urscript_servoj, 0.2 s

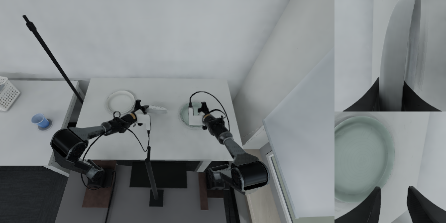R joints 14 69 -33 -8 11 -79, 314 -230 152, 73 12 -67, 66 11 74, 28. L joints -36 87 -37 -4 -18 70, 344 70 136, 76 -44 -48, -55 -4 -83, 13. Camera -190 -47 964, 53 0 -85, 2 -100 1
servoj([0.2477, 1.1978, -0.5792, -0.1411, 0.2007, -1.3810]) # right
rq_move(174) # right
servoj([-0.6242, 1.5193, -0.6399, -0.0613, -0.3156, 1.2198]) # left
rq_move(217) # left

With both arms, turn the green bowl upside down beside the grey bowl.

servoj([0.2480, 1.2408, -0.5760, -0.1573, 0.2426, -1.3549]) # right
rq_move(175) # right
servoj([-0.6399, 1.5002, -0.5442, -0.0958, -0.4860, 1.3795]) # left
rq_move(255) # left
